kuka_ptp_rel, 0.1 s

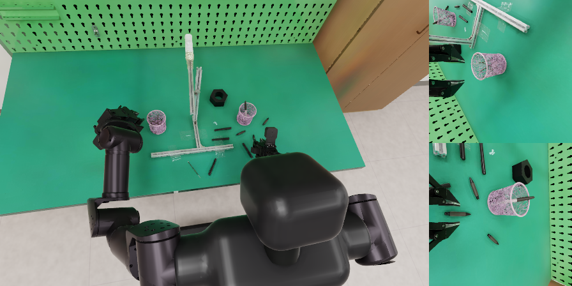R joints -1 -30 31 -92 -50 22 -36, 478 -237 57, 75 -6 -66, -8 -100 0, 27. L joints -22 29 -9 -86 155 -40 66, 574 318 205, 49 -37 -79, 75 65 16, 29. Camera 7 184 1154, 40 -17 -90, -15 -98 11

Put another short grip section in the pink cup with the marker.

R: PTP_REL {A1 -1.13, A2 1.25, A3 0.53, A4 3.50, A5 1.11, A6 -1.41, A7 1.54}
L: GRIP(29.5)
